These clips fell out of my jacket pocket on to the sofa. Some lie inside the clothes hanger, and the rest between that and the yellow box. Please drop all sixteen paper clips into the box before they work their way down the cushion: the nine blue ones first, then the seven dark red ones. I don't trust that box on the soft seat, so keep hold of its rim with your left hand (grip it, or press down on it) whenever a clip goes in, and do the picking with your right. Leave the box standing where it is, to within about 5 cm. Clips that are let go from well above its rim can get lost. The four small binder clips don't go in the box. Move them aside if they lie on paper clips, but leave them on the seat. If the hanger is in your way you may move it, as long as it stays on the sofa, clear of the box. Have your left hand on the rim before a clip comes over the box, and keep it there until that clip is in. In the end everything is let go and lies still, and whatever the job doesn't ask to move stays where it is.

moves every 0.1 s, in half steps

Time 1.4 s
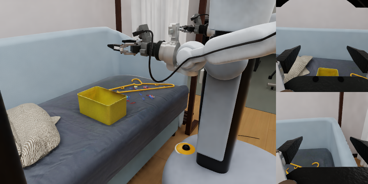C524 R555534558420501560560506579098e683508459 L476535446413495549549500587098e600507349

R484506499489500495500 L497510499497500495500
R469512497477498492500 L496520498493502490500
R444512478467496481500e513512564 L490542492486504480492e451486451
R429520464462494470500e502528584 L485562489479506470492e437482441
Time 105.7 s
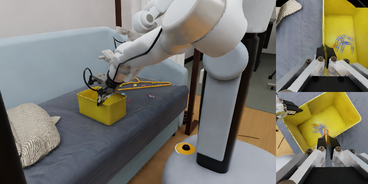C524 R472588471456589487465496594006e556474539 L457602447454581537562500579003e529510343

R455562460496504515494e508592458
R472578478495506511494
R484566491496506508494
R493550497499504506494e521558481
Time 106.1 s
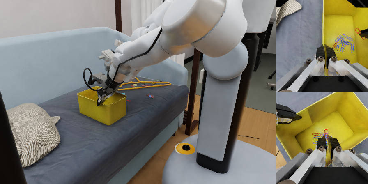C524 R464600465446583486468495595006e557490532 L457602447454581537562500579003e529510343

R497526502499502503514e524546493
R503514501497502499512
R499502503500502500509
R498502504
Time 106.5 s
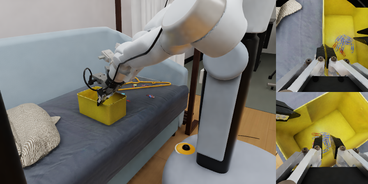C524 R464603465445583486469495595017e560495531 L457602447454581537562500579003e529510343

R499500503
hold
hold
hold
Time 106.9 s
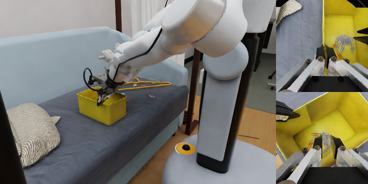C524 R464603465445583487469495595017e560495531 L457602447454581537562500579003e529510343

hold
hold
R504488502501500497500
R507476503
R514448517502502492500
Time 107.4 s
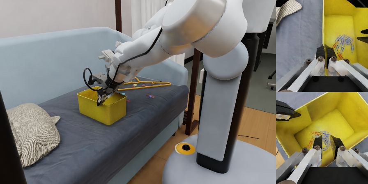C524 R466600466448585487470495595017e561493533 L457602447454581537562500579003e529510343

R526430533503502486500
R532446568501502487500e529464560
R542478600502502489500e543468565
R557512617505504482500
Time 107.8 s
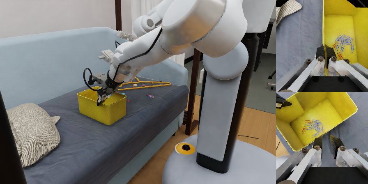C524 R474593480457590489471497596017e566486544 L457602447454581537562500579003e529510343

R560522614505504479500
R560528607505504482500
R564532609505504482500
R566534610505504482500e521454534
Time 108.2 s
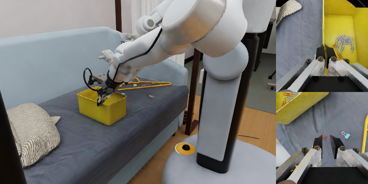C524 R487599500470595492472499596017e573481552 L457602447454581537562500579003e529510343

R563532612505504482500e513450530
R559530617506504484500
R561532616506504484500
R565534615507504483500
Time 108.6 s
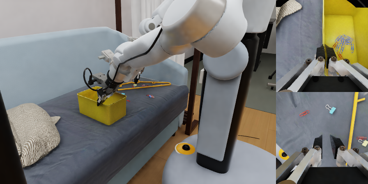C524 R500606521481598495474500597017e577474557 L457602447454581537562500579003e529510343

R564534614506506481500e505470511
R562532613505506482500e498468508
R558530618506504484500
R554528606507502485500
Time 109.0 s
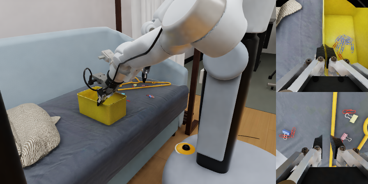C524 R513612541494600498477501597017e578471559 L457602447454581537562500579003e529510343

R553526597507504485500
R536518565503502491500e483484493
R524512544503502493500e476480490
R507502524
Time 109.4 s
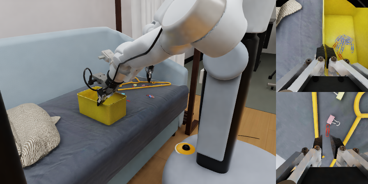C524 R520616553501600500479500598017e576469558 L457602447454581537562500579003e529510343

R497498509
R497498502
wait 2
R493516500
R489532498499498503500
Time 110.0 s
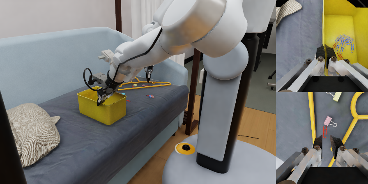C524 R518617553500600500478500598017e574469557 L457602447454581537562500579003e529510343

R496534498
R504528499e472506478
R501520502e468498478
R500512507
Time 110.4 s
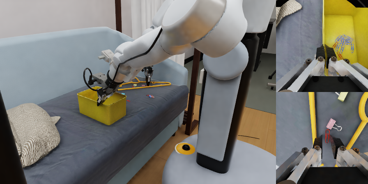C524 R518622553500600499478500598017e571472554 L457602447454581537562500579003e529510343

R499506506
R501506502
R502506499499500498483
R502506499500500500483e482496488
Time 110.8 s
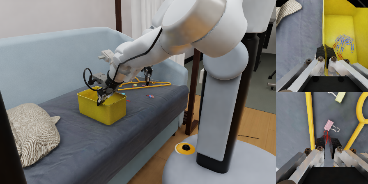C524 R518623553499600499478500598008e570472553 L457602447454581537562500579003e529510343

R504504499502500499490e482492488
R504502499502496499494
R504496499501498497494
R504488499499500498494
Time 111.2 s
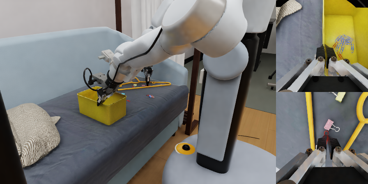C524 R518623553500600500477500597006e568470552 L457602447454581537562500579003e529510343

R503470498
R500454500
R497458502e493456505
R494470502e488464496
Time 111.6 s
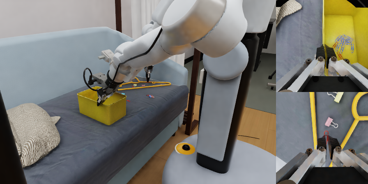C524 R518616553500600499478501598006e568464554 L457602447454581537562500579003e529510343

R499486503
R500496500
hold
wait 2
R492496489499500503494
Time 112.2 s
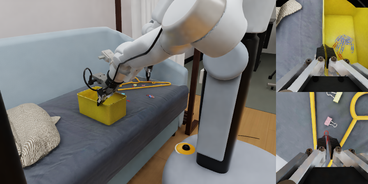C524 R518615553500600500478500598006e567462553 L457602447454581537562500579003e529510343

R485492479499502503494
R469482451497506507494
R451472427495510511494
R442466402492510513494
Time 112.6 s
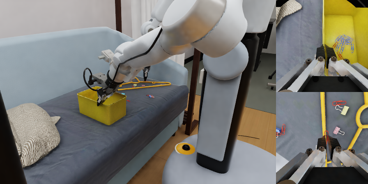C524 R512611543495600498484501599006e566461553 L457602447454581537562500579003e529510343

R435462392490510514494
R432462389490512514494
R432462389490512514494
R434462388490510514494
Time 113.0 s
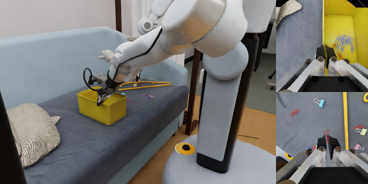C524 R499604522485599493493506600006e564460551 L457602447454581537562500579003e529510343

R434462388491512516494e495522493
R434462388491512516494e497532492
R438464382487512514494
R437464385487512514494
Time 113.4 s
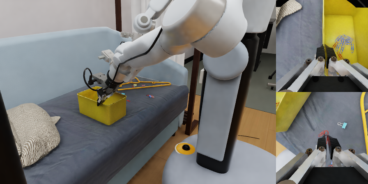C524 R485597501473596489501511599006e562465548 L457602447454581537562500579003e529510343

R436464386490512514494e488548476
R439470384490512514494e492566474
R440474376489514515494
R443492383490514514494
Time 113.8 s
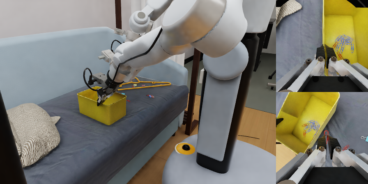C524 R472591479462592487510517598006e559475542 L457602447454581537562500579003e529510343

R447504388489512512494e484582443
R461536423491510511494e505594451
R473558448490512510495
R487558478493510505495
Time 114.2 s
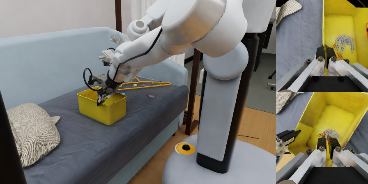C524 R465597465454587485515524596006e558489532 L457602447454581537562500579003e529510343

R493542490497506502495e517552479
R496522501499502503516e519540489
R504512499499502498516
R501504502500502500513
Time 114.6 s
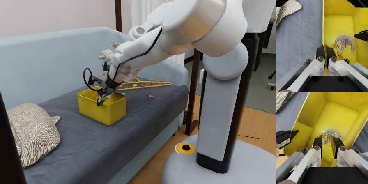C524 R464601465452587485516525595019e560495530 L457602447454581537562500579003e529510343

R498500504
hold
hold
hold
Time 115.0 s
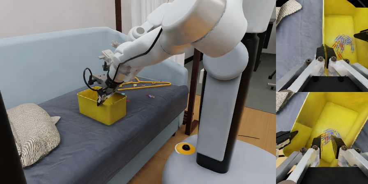C524 R464601465452586485516525595021e560495530 L457602447454581537562500579003e529510343

hold
hold
R503486501501504497500
R507472503502506496500
R522450521506516491500
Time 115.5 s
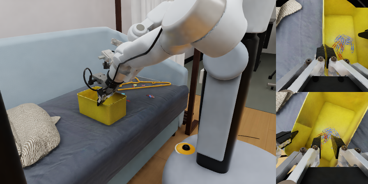C524 R466598467454588490522522595021e561495531 L457602447454581537562500579003e529510343

R540440543507526485500e525502529
R553476566507528485500e543524531
R568522580504528485500
R577568586509532482500
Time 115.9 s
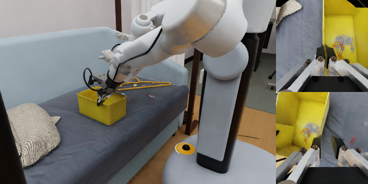C524 R475595479462592502540515591021e566497536 L457602447454581537562500579003e529510343

R568582580511534480500
R561586563507528483500e530552479
R556582559507526483500e531554478
R542560539504520488500
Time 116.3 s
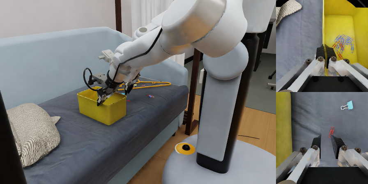C524 R488612495476596516560502580021e572506534 L457602447454581537562500579003e529510343

R524538524503512493500
R508516509
R502506503
hold
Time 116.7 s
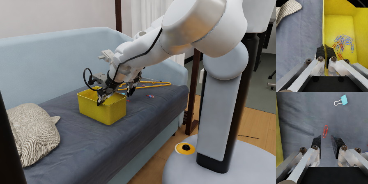C524 R490615497479596518563500578021e573508533 L457602447454581537562500579003e529510343

hold
R492516503
R487534509
R492534510
R501526504
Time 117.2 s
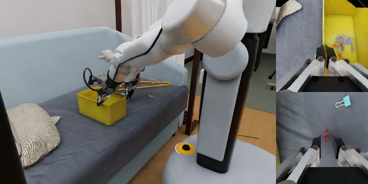C524 R488620499479596518564500577021e572509530 L457602447454581537562500579003e529510343

R502518499
R502516499e508514490
R502512499e509514492
R502510496
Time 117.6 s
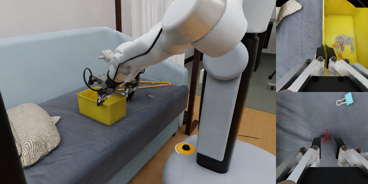C524 R488623499479596518563500577021e573511529 L457602447454581537562500579003e529510343

R501504497500500500478
R502504499500500500478
R502502499500500500488
R502502499500500500494
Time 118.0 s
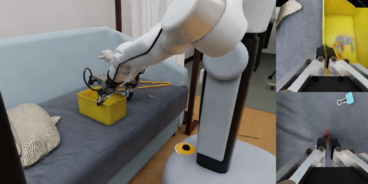C524 R488623499479596518563500577007e573511528 L457602447454581537562500579003e529510343

R502494499500500500494
R502486499500500500494
R500468500
R496454501
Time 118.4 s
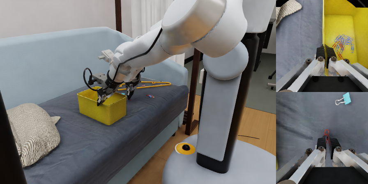C524 R489619499479596518563499577007e574510530 L457602447454581537562500579003e529510343

R494458502e512500514
R496470501e513504508
R502490496
R502498496
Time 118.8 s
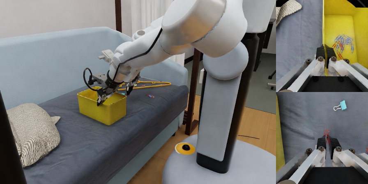C524 R488614499479596518564500577007e575510531 L457602447454581537562500579003e529510343

hold
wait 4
R495490493497498499494
R491482487496496501494
R476458473492492506494
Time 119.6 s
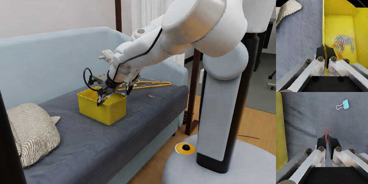C524 R488612496478596515562501579007e575509532 L457602447454581537562500579003e529510343

R465440461490488510494
R453422443485484513494
R449414433482482513494
R440418425482480513494e488492496
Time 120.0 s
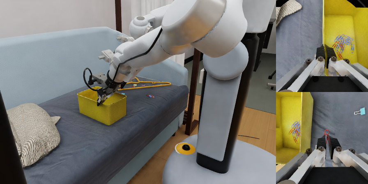C524 R479598485470596502552514584007e573506534 L457602447454581537562500579003e529510343

R436428418483480514494e481498484
R437466410482484513494
R442500413484484511494
R456534443487486509494
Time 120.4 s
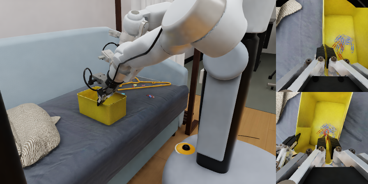C524 R467592468462591486538530587007e569507529 L457602447454581537562500579003e529510343

R474558467489486508494
R490558490493492505494
R499544498497496502494
R499520498498498501514
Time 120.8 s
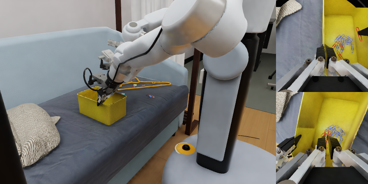C524 R464601465460589479532535588007e569508526 L457602447454581537562500579003e529510343

R502510499501498497512
R501504497500498500509
R499500498
hold
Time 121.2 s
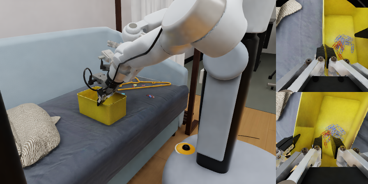C524 R464601464460589478532535588017e568509526 L457602447454581537562500579003e529510343

hold
hold
hold
hold
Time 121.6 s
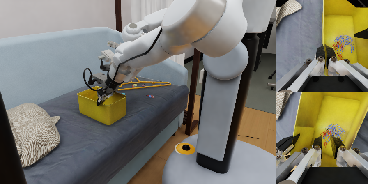C524 R464602464460589479532535588017e568508526 L457602447454581537562500579003e529510343

hold
R502486503502500496500
R506472505504498495500
R523450523506492491500
R542438544508490487500
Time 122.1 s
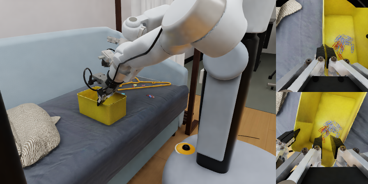C524 R469596467467592481531530590017e569506530 L457602447454581537562500579003e529510343

R561468574511490488500
R578502587511490488500e535466571
R592536597513490484500e536466565
R590544598515486483500
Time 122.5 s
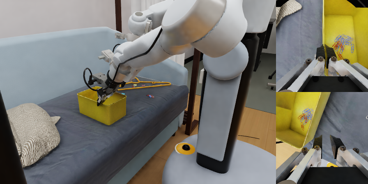C524 R482596482476596485527521594017e574500541 L457602447454581537562500579003e529510343

R590548591514486481500
R590552591512488482500
R590552591513490484500e523470537
R592554590513490484500e517466535
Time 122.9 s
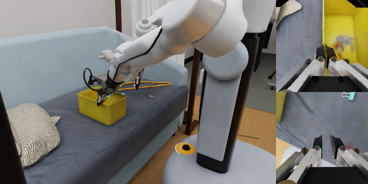C524 R503608502490599493519509598017e581496549 L457602447454581537562500579003e529510343

R583546584513490484500
R576544578511490485500
R550530555508494490500
R533520538504498492500e488470511
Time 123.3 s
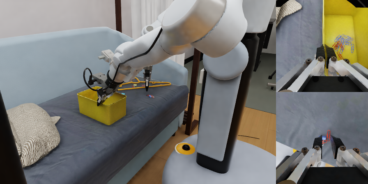C524 R516615514499600499514501599017e584492553 L457602447454581537562500579003e529510343

R516510516e482472505
R503502515
hold
hold
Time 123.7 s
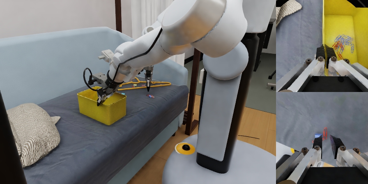C524 R517616516500600500513500599017e582489554 L457602447454581537562500579003e529510343

hold
R493516500
R488532501
R496534501e470494484
R504528499e468484488
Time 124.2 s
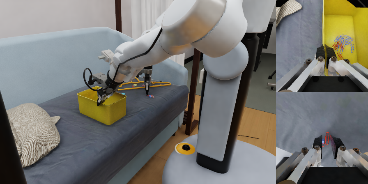C524 R516621515500600499514501599017e578490551 L457602447454581537562500579003e529510343

R502516506
R499510506
R498508501e478484493
R500508500e474478494
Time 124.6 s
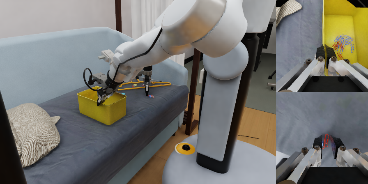C524 R515623516500600499514501599017e575488550 L457602447454581537562500579003e529510343

R502504503503498501482
R504504502502498499482
R506504498502500499490
R503502498500500500494e482482495
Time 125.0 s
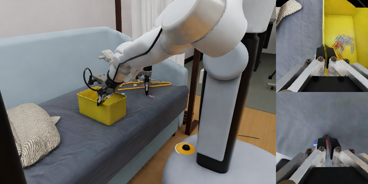C524 R515623516500600500514500599006e573485550 L457602447454581537562500579003e529510343

R506494508499500498494e484470501
R506484520501498497494
R501450516
R499420506
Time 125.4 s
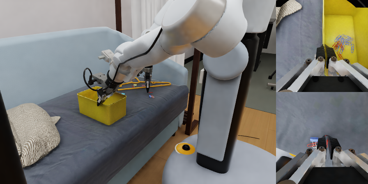C524 R516617519501600500514500599006e571479552 L457602447454581537562500579003e529510343

R496426501
R494446499e495446513
R499474498e491464504
R497488502
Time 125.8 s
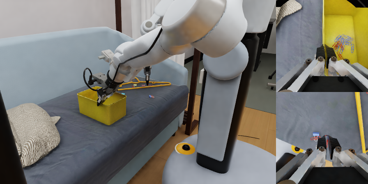C524 R516608519501600500514500599006e571471555 L457602447454581537562500579003e529510343

hold
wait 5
R492496491499498503494
R483492483499498506494
R460478457498496511494
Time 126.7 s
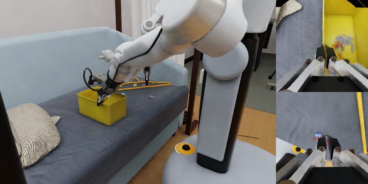C524 R514607516498600500513501599006e570471554 L457602447454581537562500579003e529510343

R439468437496494515494e473488482
R421458418496492519494e467490477
R416454415496490519494
R415452406495490521494
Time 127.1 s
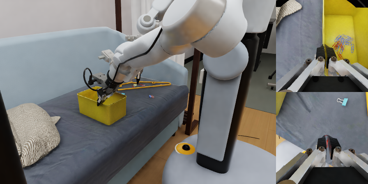C524 R499599501486599497507504600006e565470550 L457602447454581537562500579003e529510343

R412452408496492522494
R413456407496490522494e479526473
R413458407494490523494e483536473
R419472401492492520494
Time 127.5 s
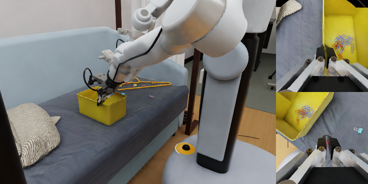C524 R481591483470595493500508600006e560474543 L457602447454581537562500579003e529510343

R418480399494492519494
R423502407495492521494e477558446
R431522419496494519494e491576448
R458554446493496515494
